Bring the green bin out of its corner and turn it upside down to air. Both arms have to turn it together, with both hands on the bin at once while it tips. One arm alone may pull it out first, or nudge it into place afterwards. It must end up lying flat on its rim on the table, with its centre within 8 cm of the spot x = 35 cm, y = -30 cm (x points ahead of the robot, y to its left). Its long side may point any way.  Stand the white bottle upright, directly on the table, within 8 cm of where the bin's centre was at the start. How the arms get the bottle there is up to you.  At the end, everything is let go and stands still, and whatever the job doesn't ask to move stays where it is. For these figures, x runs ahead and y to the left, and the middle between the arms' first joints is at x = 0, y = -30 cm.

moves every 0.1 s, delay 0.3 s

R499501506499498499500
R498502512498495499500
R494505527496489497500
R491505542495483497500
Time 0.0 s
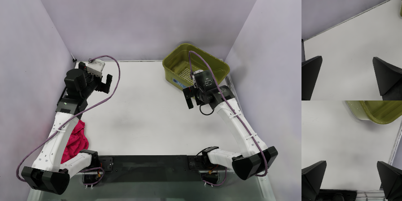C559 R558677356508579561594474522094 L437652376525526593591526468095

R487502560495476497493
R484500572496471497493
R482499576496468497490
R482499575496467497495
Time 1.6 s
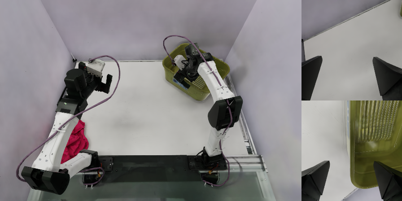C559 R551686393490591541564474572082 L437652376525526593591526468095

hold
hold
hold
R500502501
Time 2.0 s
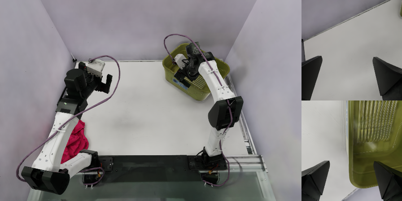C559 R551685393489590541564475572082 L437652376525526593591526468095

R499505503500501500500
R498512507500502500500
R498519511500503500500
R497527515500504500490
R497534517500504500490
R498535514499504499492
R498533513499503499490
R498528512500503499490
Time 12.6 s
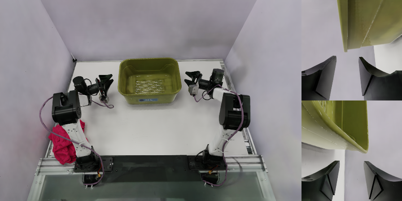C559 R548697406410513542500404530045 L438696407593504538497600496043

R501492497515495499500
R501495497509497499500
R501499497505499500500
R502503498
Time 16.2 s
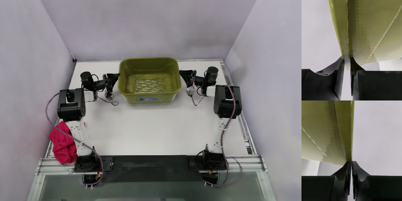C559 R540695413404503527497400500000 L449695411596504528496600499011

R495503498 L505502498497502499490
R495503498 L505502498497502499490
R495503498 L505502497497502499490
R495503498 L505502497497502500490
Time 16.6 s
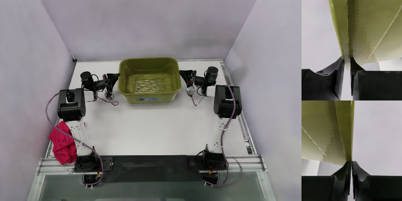C559 R540695413404503527497400500000 L449695411596504528496600499011

R496503498 L505501497
R496503498 L505501497
R496503498 L504501497
R496503497 L504501497
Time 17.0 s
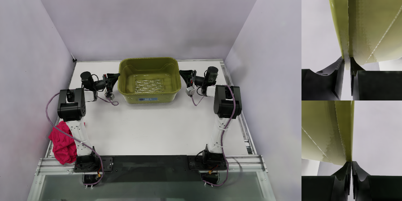C559 R540695413404503527497400500000 L449695411596504528497600499011

R496503497 L504501496
R496503497 L504501496
R496503497 L504501496
R496503497 L504500496
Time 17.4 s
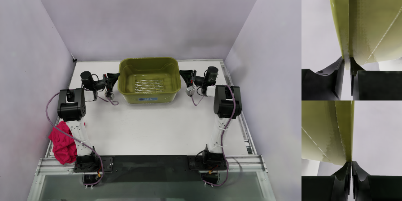C559 R540695413404503527497400500000 L449695411596504528497600498011

R500503498498500501534 L504500496
R504503498498501501534 L504500496
R502502498498500501529 L504500496
R505498499 L499500497
R502498498 L499500497
R499497498503498500500 L499499497
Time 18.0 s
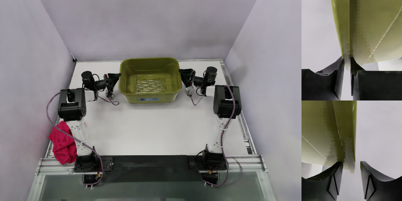C559 R539697413404504527497400505033 L450695411596504527496600498011

R496497497503498500500 L499499497
R493497497504497500500 L499500498
R491495497505496500500 L499500498
R490494497505495500500 L499500498
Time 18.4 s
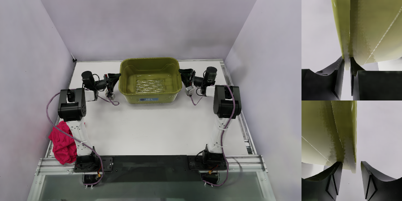C559 R539698413404505527497400508034 L450695411596504527496600498011

R490494497505496500500 L499500498
R490493497506495500500 L499500498
R491492497507495500500 L499500498
R491492497507495500500
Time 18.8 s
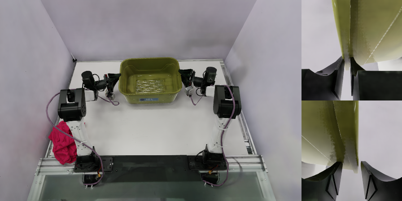C559 R539698413404505528497400509034 L450695411596504527496600498011

R491491497507495500466
R491491497507495501466
R491492496505495501476
R492501494500496501490 L503500498
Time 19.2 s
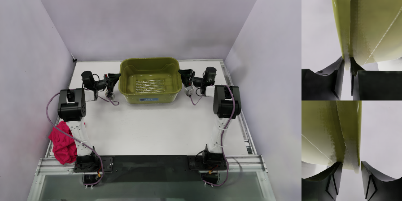C559 R539698413404505528497400507025 L450695411596504527496600498011

R493500494500496501490 L503501498
R493500494500496501490 L503501498
R493500494500496501490 L503501499
R493500494500496501490 L503501499
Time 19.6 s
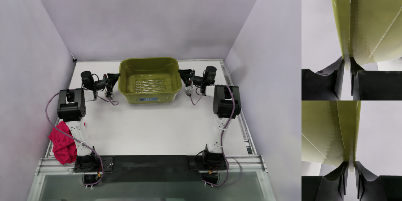C559 R539696414404504528496400503011 L449695410596504527496600497011

R493500494500496501490 L503501499
R493500494500496501490 L503501499
R493500494500496501490 L503501499
R493500494500496501490 L503501499
R493500494500496501490 L503502499
R493500494500496501490 L503501499
R493500494500496501490 L503502499
R493500494500496501490 L503501499
R493500494500496501490 L503502499
R493500494500496501490 L503501499
R493500494500496501490 L503502499
R493494493499495501490 L503496499
R493488493499495501490 L503490498
R493479492495495501490 L503481497495501499490
R493469491492495502490 L503472497492502499490
R493462488486495503490 L503465496486502497490
R493458487482495505490 L503461497483502496490
R494456486477496506490 L502459498479502495490
R494454485474496508490 L502458498476502494490
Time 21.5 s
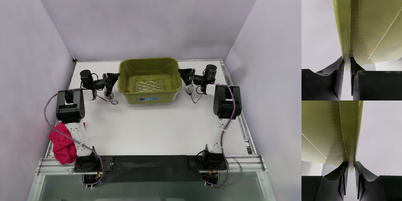C559 R538694414404506527497401512011 L449692409596506527498599486011

R494455483472496508490 L502459497474501493490
R494455482471496509490 L502462496472501492490
R494457481471496509490 L502469494471501492490
R494459479471496510490 L502472494471501492490
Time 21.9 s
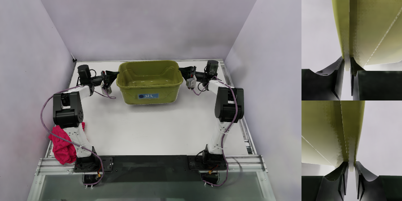C559 R538689412404509526502408540011 L449685408596507526504591460011

R494463478472496510490 L502476493471501492490
R494465476472496511490 L502478492472501492490
R494468476473496511490 L502482490472501492490
R494468476474496512490 L503484490472501492490
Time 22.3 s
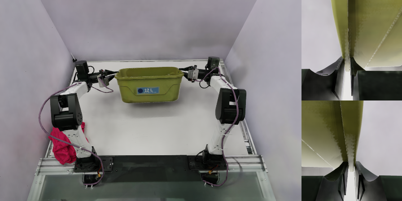C559 R538687409404512525509429570011 L449684406596509525512572431011

R495469476474497513490 L503486489473501491490
R495469477474497513490 L504488489473501490490
R496470476474497513490 L504489488472501490490
R496473474473497514490 L505491486471501490490
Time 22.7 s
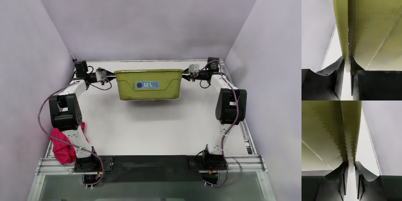C559 R538690405404514524516458589011 L448686403596510525519544412011

R496474474473498514490 L506493484470501489490
R496475473472498515490 L507494483469501489490
R496475473472498515490 L507496482469501488491
R496474475473497515490 L507493483470502488491
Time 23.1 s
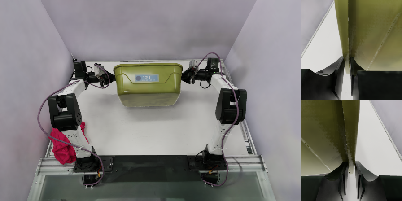C559 R538691401404515524523489597011 L447687400596510527526513404011

R496475476473497514490 L507495483470502488491
R496477475473497515490 L508495483471502488491
R496484474472497515490 L508501483470503488491
R496491473470497515490 L508506482469503488491
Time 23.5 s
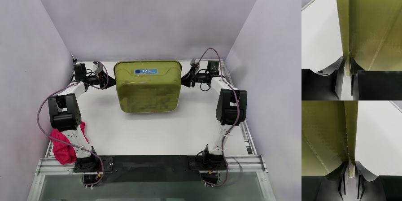C559 R538694397404515525528524593011 L447691395595510529530477408011

R496493475471497515490 L508509484470503488491
R495498476470496516490 L507517484469503487491
R495507476469496516491 L507525484467503487491
R495512478468496517490 L508529486467503487491
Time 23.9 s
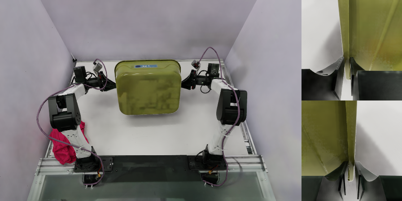C559 R538697393405516527531553579011 L447694391595511530531447421011

R495516479467496517491 L508530487467503488491
R494517480468496516491 L508530487468503488491
R494514481470496516490 L509529489470503489491
R494512481471496515491 L509530489472503489490
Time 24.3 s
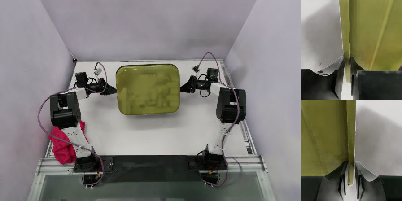C559 R538708389405517527529581551011 L446705386595511530526418449011

R494511482475496514490 L510529489476503491490
R494510484478496513490 L510527490479503492490
R494508484482496511490 L509524492484503495490
R494506485486496508490 L509523493487503498491
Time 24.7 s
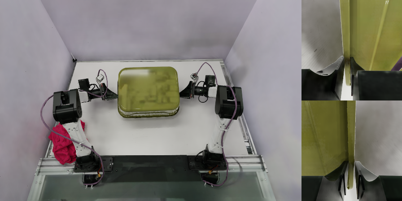C559 R538717387405519526525593525011 L446714383595512530520405476011

R494504487490496506490 L509522494492504501490
R494503489493496503490 L509521496495504504490
R494502493498496501490 L509521500499504506490
R495502496502496499490 L509521502503504509490
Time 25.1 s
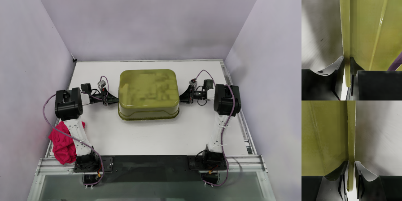C559 R539724384405521524522597505011 L446721380595514529516401497011

R495502499504496497490 L509521504505504510491
R495503501506496496490 L508523506507504512490
R495502502507496496490 L508521507508504512490
R494501502508496497490 L508520508509503511490
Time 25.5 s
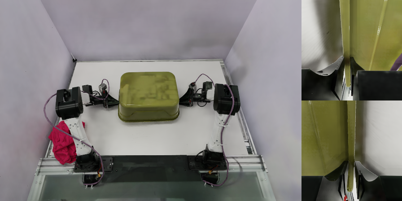C559 R539727382405524521524597496011 L446724378595517526516401506011

R494501502508496498490 L508518509509503510490
R494500503508496499490 L508517509510503510490
R494499503508497500490 L508517509510503509490
R494499503508497500490 L508517509510503509490
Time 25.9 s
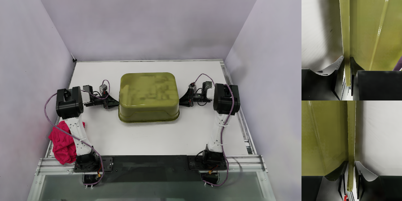C559 R539727382406527521526596495011 L446724378595519526518402507011

R493499503508497500490 L508516509510503509490
R493499503508497500490 L507516509510503509490
R494499503508497500490 L507516509510503509490
R494499503508497500490 L508516509510503509490
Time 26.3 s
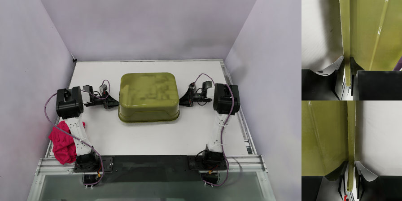C559 R539727382406527520527596495011 L446725378595519526518402507011

R494499503508497500490 L508516509510503509490
R493499503508497500490 L508516509510503509490
R494499503508497500490 L508516509510503509491
R494499503508497500514 L507517509510503512514
R493499503508497500509 L507517509510503515510
R493499503508497500508 L507517509510503518508
R493499502508497500500 L509512509510505518500
R500500500500500500500 L500500500500500500500
R500500500 L500500500500500500500
hold
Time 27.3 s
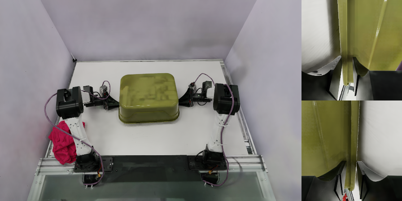C559 R539728382406528520527596495019 L446727376594525525522403513020

hold
hold
hold
R504500500 L496500500
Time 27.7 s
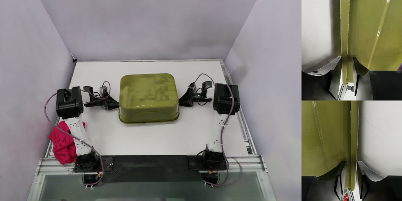C559 R539728382406528520527596495019 L446727376593525525522403513020

R508499500 L492500500
R514498500 L486499500
R520496502 L480500502504500501500
R527489502506501499500 L473494504510500504500
R533482502510502498500 L466489505516500506500
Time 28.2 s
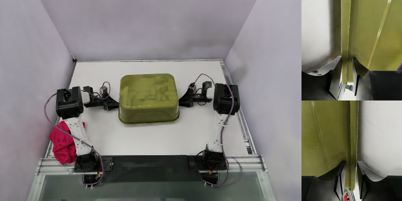C559 R539728381406528519527596493019 L446726375594524524520404517020

R536468500517502495500 L464476505524499509500
R538457500523503493500 L464466503529499512500
R534444500529503491500 L471456500535501515500
R530438500534502488500 L475449500540502518500
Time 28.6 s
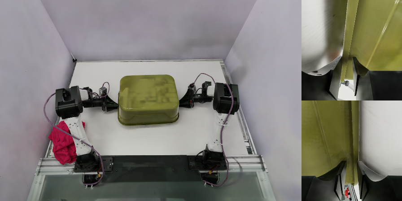C559 R541725377405529515528596495019 L442721372595523522520403517020

R525442497533502487500 L478454499539502520500
R522451494530503486500 L479461499537501520500
R522463495525504488500 L480473500532500519500
R522470497522504488500 L480481502529499519500
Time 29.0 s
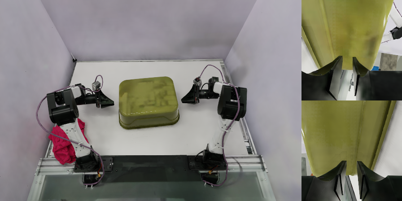C559 R544707376406529520533593519019 L440704370594523526526404494020

R521483501516505491500 L479496506522499517500
R521494504511505493500 L478506509517498515500
R521501505508506494500 L478514511513497514500
R521504506507506495500 L478516513512497514500
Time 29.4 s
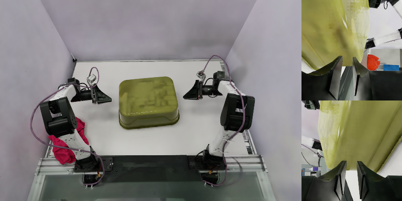C559 R544695373408531524538585536019 L440692367593523530531408475020

R521503506506506495500 L478516513512497514500
R521501508507506495500 L478515514513497514500
R519500508507505495500 L480513513512498513500
R512499506507503496500 L485510511510499511500
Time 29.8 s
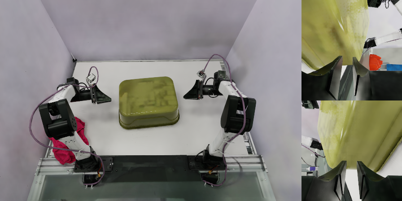C559 R545696372408532525539585536019 L440692366592524530532409474020

R505499503505501498500 L492506507507500508500
L496503506505501505500
L498499504503500502500
L499497503
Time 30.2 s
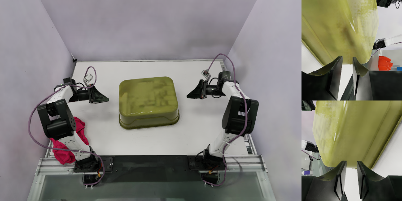C559 R549695374411534531544581539019 L435695368589530534541414468020

L500497502
L501497501
L501497500
L501498499
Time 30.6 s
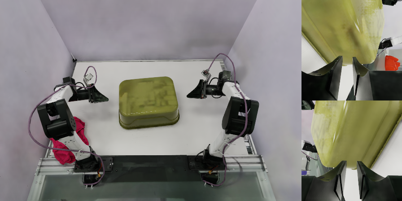C559 R549695374411533531544580540019 L435696370588531535543417465020

L501498499
L501498499
L501498499
L501499499
hold
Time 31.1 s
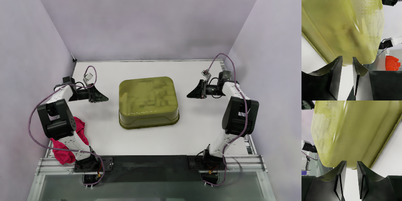C559 R550695374411533532544580540019 L435696370588531535543417465020

hold
hold
L497497497501499503504
L493495496501497506500
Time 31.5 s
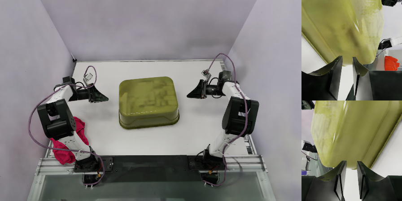C559 R550695374411533532544580540019 L435696370588531535543416466020

L484491491503492515514
L475489486503487523512
L461486479504478533525
L449488474504470540518
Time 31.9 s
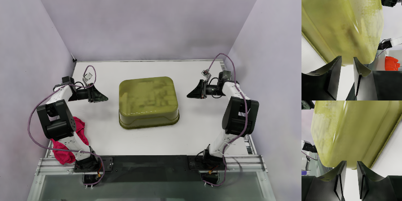C559 R550695374411533532544580540019 L433693370587533537546418465026

L433487467504457544533
L421484462505447546522
L411483454505438541529
L404482449506433537516
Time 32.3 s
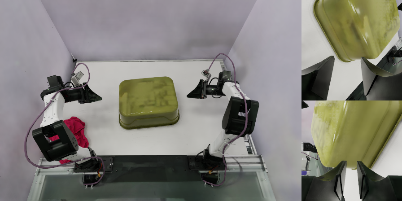C559 R550695374411533532544580540019 L422683362561552560577443471056

L403486441504431529519
L404490434502431523509
L412493425500434517507
L420497418498436513500
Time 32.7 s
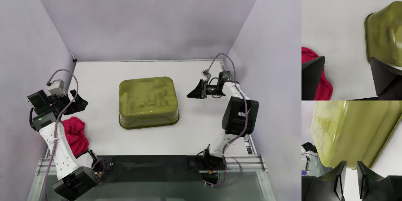C559 R550695374411533532544580540019 L400671345495553585596479519088

L434500411496438509500
L446502406495440506500
L461501401494441503500
L471500397494441502500
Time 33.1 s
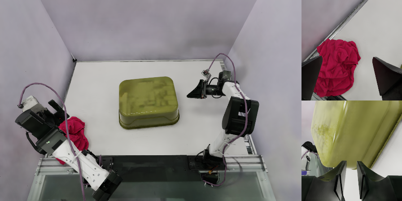C559 R550695374411533531544580540019 L377665321436542564567492573094

L486496396495441501500
L498490396495442502500
L508484399495444503500
L514480402495445503500
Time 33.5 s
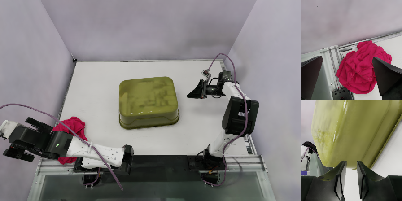C559 R550696374411533531544580540019 L368665291410542514513495599094

L517481404495449502500
L518481404496451500500
L520483399496453500500
L521481397495456500500
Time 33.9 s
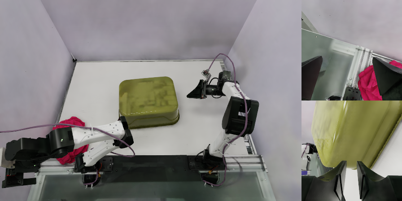C559 R549696374411533531544580540019 L374661263416540462458497591094

L522482395494462501500
L522482395493466501500
L517486395493472501500
L511490397493478500500
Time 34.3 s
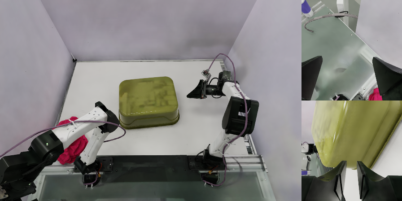C559 R549695374411533531544580540019 L381660235444544430422498562094

L500500399493484500500
L492508400494488499500
L483520407494492499500
L479525412494494499500
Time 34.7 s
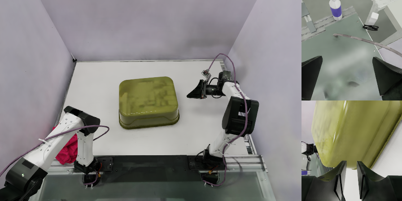C559 R549695374411533531544580540019 L385663206462549422409497542094

L481530424494494499500
L485531434494494498500
L491524447493495499500
L494517455493495499500
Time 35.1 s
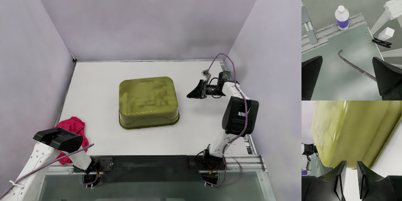C559 R549695374411533531544580540019 L378677184465555424408497540094

L498504466492495500500
L500495474492495500500
L503490481492495500500
L503490483492495499500
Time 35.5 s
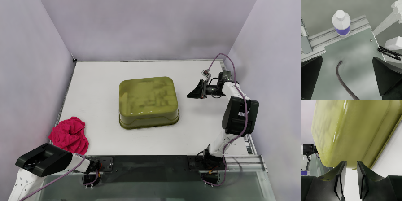C559 R549695374411533531544580540019 L375689174467557425408497539094

L504492484493495499500
L504493485494495499500
L504494487495496499500
L503497491496497499500
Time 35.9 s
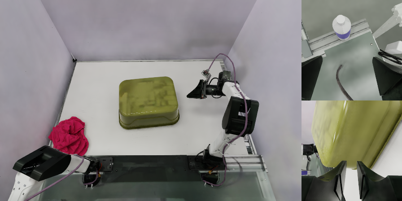C559 R549696374411533531544580540019 L375688172467555423408498539094

L502500495
L501501498
L500503501
L500504502
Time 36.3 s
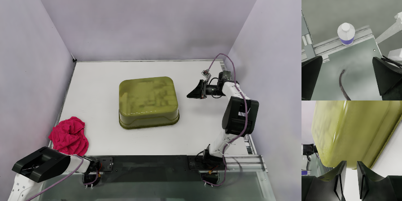C559 R549696374411533531544580540019 L375685169470551419406500535094

L500505503
L500505503
L500505503
L500505503
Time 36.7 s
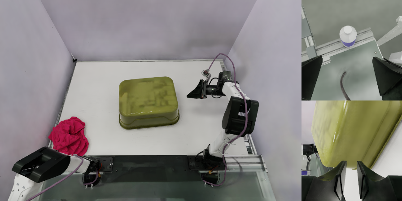C559 R549696374411533531544580540019 L375685168470550419406501535094

L500504503
L500504502
L499508500
L498512497503501499500
L496521491504501498500
L495528484504501497500
L493530477503501497500
L491525470501501498500
L490515466498501499500
L490510466497501500500
